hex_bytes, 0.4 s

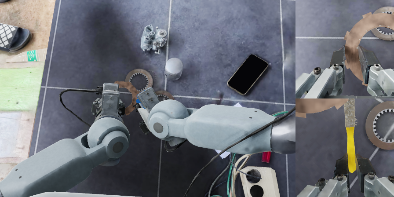R 6 1120 269, -14 97 21, 84 0 54, 11. L -120 1056 332, -10 80 59, 99 14 -2, 18. Camera 1187, 0 96 30, 100 0 0

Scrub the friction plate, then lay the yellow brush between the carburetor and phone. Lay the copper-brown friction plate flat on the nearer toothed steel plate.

81680780180A7F9808FFF801801800800800800FFF
